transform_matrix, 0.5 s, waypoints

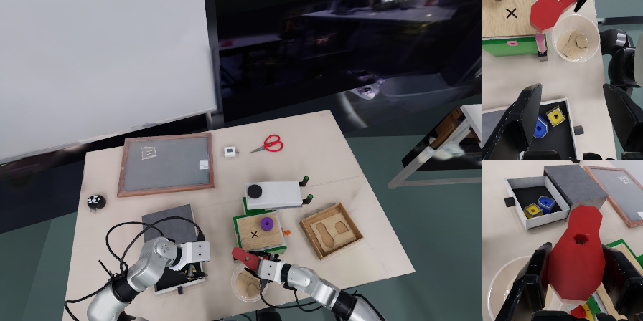R 235 -35 178, 32 83 -46, 94 -23 25, 43. L 216 97 223, -2 -59 -81, -99 -12 11, 57. Camera 73 -4 1067, 50 1 -87, 3 -100 1
right matrix: -0.099 0.942 0.322 0.235 0.509 -0.230 0.830 -0.035 0.855 0.246 -0.456 0.178; gripper: 0.043
left matrix: 0.158 -0.987 -0.019 0.216 -0.800 -0.117 -0.588 0.097 0.578 0.108 -0.809 0.223; gripper: 0.057

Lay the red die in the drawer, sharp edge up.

right matrix: -0.860 0.405 0.310 0.243 0.454 0.330 0.828 -0.030 0.234 0.853 -0.468 0.185; gripper: 0.026
left matrix: 0.157 -0.987 -0.021 0.216 -0.801 -0.115 -0.588 0.097 0.578 0.109 -0.809 0.223
